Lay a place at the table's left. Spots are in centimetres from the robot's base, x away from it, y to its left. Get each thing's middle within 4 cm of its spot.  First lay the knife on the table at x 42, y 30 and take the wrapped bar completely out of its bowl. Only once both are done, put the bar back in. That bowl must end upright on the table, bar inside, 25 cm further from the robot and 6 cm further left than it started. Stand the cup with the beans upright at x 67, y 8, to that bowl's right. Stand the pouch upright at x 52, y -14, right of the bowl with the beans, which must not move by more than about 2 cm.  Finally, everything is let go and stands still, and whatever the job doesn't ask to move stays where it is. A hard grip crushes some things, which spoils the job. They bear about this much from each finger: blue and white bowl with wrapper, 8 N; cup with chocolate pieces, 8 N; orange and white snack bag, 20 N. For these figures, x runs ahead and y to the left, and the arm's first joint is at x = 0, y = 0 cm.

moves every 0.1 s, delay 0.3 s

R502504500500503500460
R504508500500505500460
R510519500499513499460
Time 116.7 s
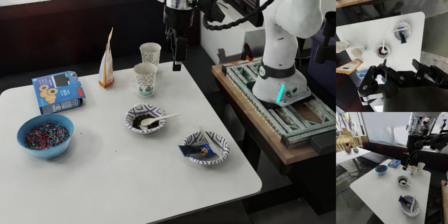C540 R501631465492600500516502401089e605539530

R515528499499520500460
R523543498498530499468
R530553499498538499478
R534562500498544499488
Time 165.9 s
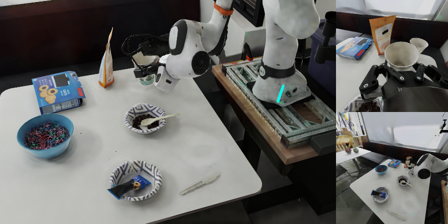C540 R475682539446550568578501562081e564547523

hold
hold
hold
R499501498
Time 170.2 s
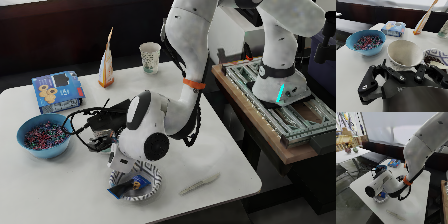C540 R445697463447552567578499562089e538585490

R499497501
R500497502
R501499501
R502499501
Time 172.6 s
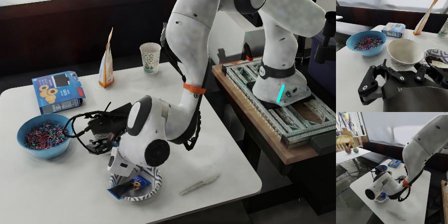C540 R445697462447550568579500562089e538587489

hold
R504500498
R508500496
R515499490
R519497485
R524489477
R527482470
R526468471500502502500
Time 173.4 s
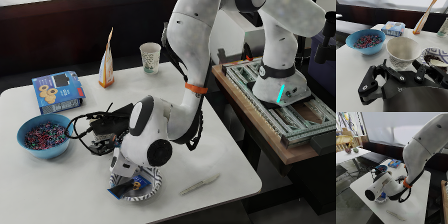C540 R448698461447551568579499562089e538586488

R523457473498503501500
R512440488494505498500
R502427503490506495500
R494422527486508493462
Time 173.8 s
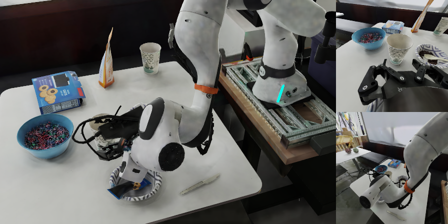C540 R455694452448553567578499562089e541583487

R491423545483509493462
R490440564480510495464
R492455576479509497475
R495472584479509499485
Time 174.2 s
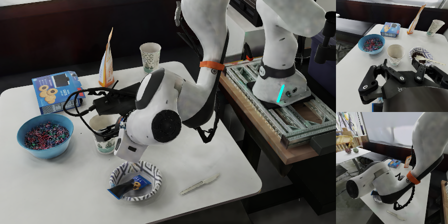C540 R456673452456563564583501556082e546571493

R498481587480509500495
R500485587480509501500
R500485586481509502500
R498483585481509502500
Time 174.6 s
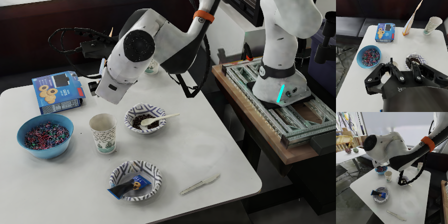C540 R451658474466578553589509545051e554555511

R497482584480509502500
R496483583480509502500
R496484583480509502500
R496487583481509502500
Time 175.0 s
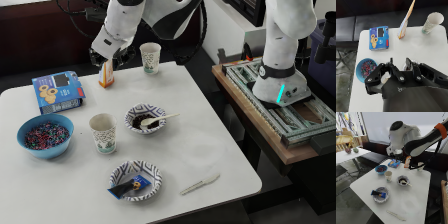C540 R449654501471587539593517532051e564547523

R496490582481509502500
R497494580481509502500
R497497578482509502500
R497499567484507502500
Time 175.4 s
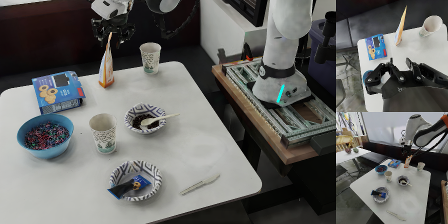C540 R448650528474594523596523517051e572543530

R496500556487506502500
R494500537491504502500
R492500524494502501500
R489500510496500501500
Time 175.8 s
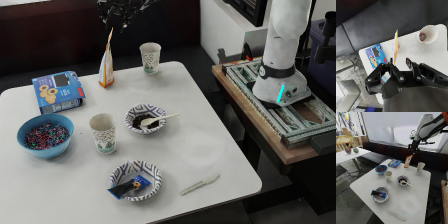C540 R449649555474596505597526501051e574542535

R488500504
R488500501
R488500502
R488501502
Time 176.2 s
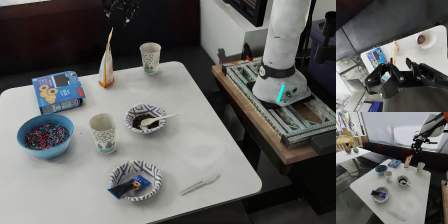C540 R450649561473596501596527497051e575542537

R488501502
R489501502
R492502501
R495503500
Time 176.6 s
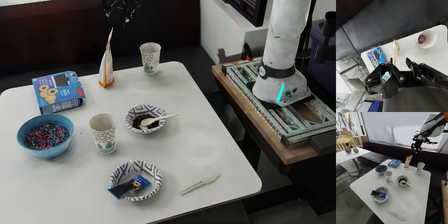C540 R449648561472596501596528497051e574542537

R498502499
hold
R502499498
R503498499
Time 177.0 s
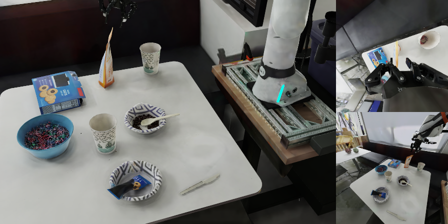C540 R446649562472596500596528498051e572543538

R503498499
R503498500
R503498500
R503498500
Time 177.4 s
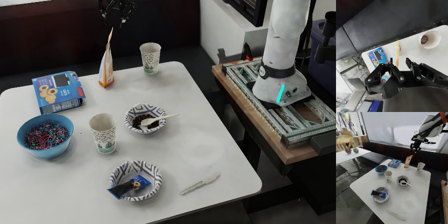C540 R446649561473596500596527498051e571543538

R502498500
R502498499
R502499499
R502499499
R502500500
R502501500
R502501500
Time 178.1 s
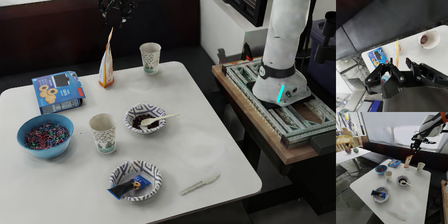C540 R446649561473596500596527498051e572543538

R502501500
R501505499
R499509498
R495521497
R490531496500499500500
R485539497
R481544499
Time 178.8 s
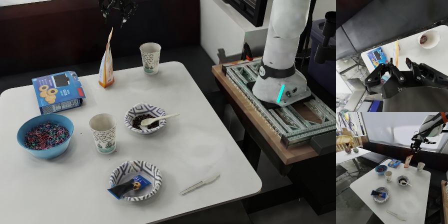C540 R447649561473596500596527498051e571543538

R481538500
R483530501
R485518501
R486509501501499503500
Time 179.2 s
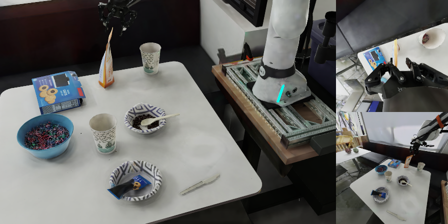C540 R446658560475597500597525498051e567545539

R487504501501499503500
R487502501
R488503501
R488503501
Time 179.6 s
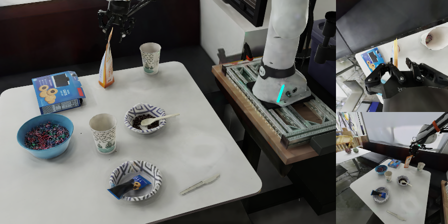C540 R445664560475597500597525498051e563547539

R490504501
R492504500
R494503500
R497501500
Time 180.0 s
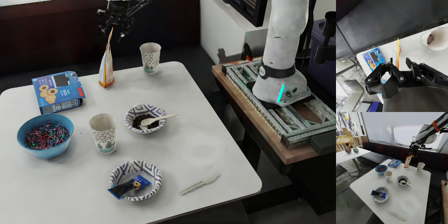C540 R444664560474596500596526499051e563547540

hold
hold
R501498501
R502499501
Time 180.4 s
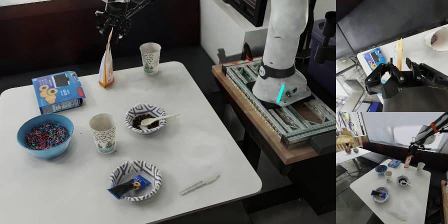C540 R442665560473596500596527499051e561548540

R502499501
R502499501
R502499501
R502499501
R502499501
R502499500
R502499500
R502499500
R502499500
R502499500
R502499500
R502499500500501500460
R502499499500501500460
R502499499500501500460
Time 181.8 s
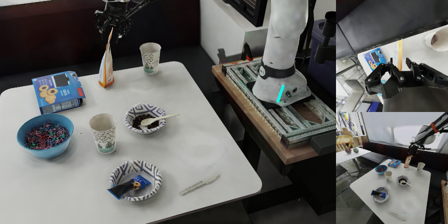C540 R441665560473596500596527500051e561548540

R502500499500501500471
R502500499500501499481
R502501499500501499491
R502501499
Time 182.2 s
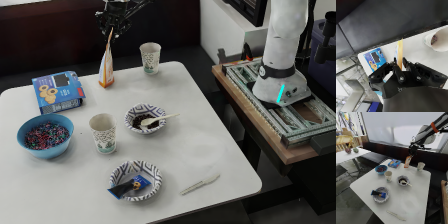C540 R441664560472596500596528500023e561548540

R502501499
R502501499
R502501499
R502501499
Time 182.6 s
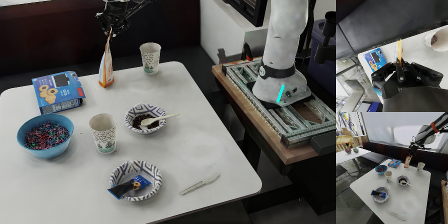C540 R441664560473596500596527499009e561548540

hold
hold
hold
R500496499
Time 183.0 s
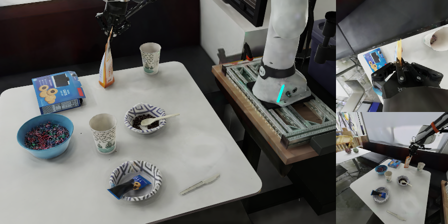C540 R442664560473596500596527499009e562548540

R500492499
R503482495500502500500
R504473491500505501500
R512474477500513502500
R521480465500521502500
R531488452500527502500
R537493445500532502500
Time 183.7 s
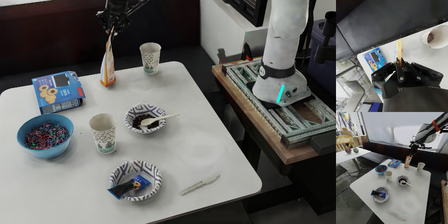C540 R444660558474597502596526494009e565546538

R540494442500534502500
R540493442500535502500
R537493446500533502500
R534493450500532503500
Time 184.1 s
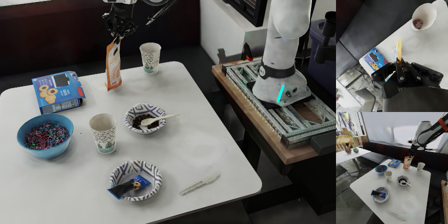C540 R452659544476597509592525469009e572543534

R524502463500525503500
R516511474500518503500
R507515488500511502500
R500515496499505501500
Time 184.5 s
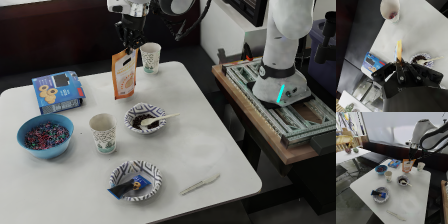C540 R464659526481597517576526440009e580541530

R494510498
R489505497
R487503497499500503500
R487501497499500503500
